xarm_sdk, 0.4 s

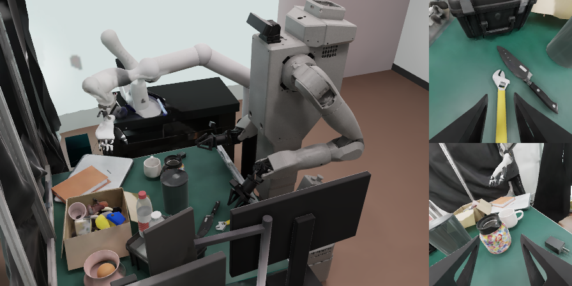R 364 -199 167, 99 -9 -4, -10 -94 -34, 68. L 340 237 102, 73 18 -66, 25 -97 0, 41. Camera 873 1507 1388, -27 -78 -56, -94 33 0
right.set_servo_cartesian([364.5, -198.8, 167.1, -96.9, -70.1, -88.8])
right.set_gripper_position(639)
left.set_servo_cartesian([340.1, 236.7, 101.6, 179.7, -48.4, 14.5])
left.set_gripper_position(386)

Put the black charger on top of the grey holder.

right.set_servo_cartesian([365.8, -197.2, 168.6, -96.0, -69.8, -89.4])
right.set_gripper_position(653)
left.set_servo_cartesian([329.9, 233.0, 116.1, 180.0, -49.8, 13.9])
left.set_gripper_position(390)
